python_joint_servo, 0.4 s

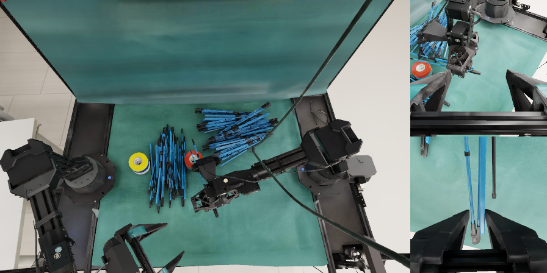R joints 16 22 -8 0 72 89, -134 -16 132, -1 5 -100, 30 -95 -5, 15. L joints -60 12 -16 64 94 -88, -258 96 365, 49 -76 -43, -84 -55 1, 70. Camera -287 19 980, 43 -2 -90, -4 -100 0
right.servo_j([0.279, 0.392, -0.145, -0.002, 1.255, 1.547])
right.gripper.move(0.015)
left.servo_j([-1.051, 0.206, -0.281, 1.125, 1.638, -1.536])
left.gripper.move(0.070)

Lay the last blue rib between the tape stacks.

right.servo_j([0.214, 0.578, -0.427, -0.009, 1.342, 1.627])
right.gripper.move(0.000)
